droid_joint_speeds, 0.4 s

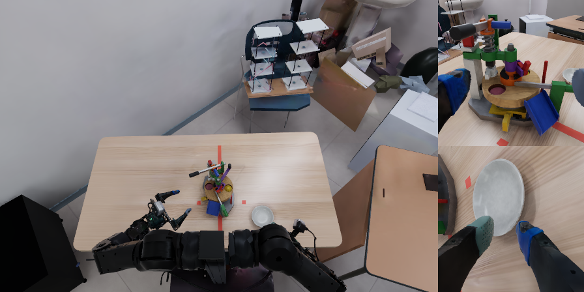R joints -42 47 -13 83 89 21 5, 159 -241 63, 73 29 -61, -29 -68 -67, 23. L joints -3 -62 54 78 -27 -22 -62, 235 139 204, 54 -84 6, -84 -54 -1, 83. Camera -131 -18 1224, 52 1 -86, -2 -100 -2

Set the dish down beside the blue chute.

[0.05, -0.20, 0.15, -0.12, 0.00, 0.02, -0.15, 0.77, 0.00, 0.00, 0.00, 0.00, 0.00, 0.00, 0.00, 0.10]
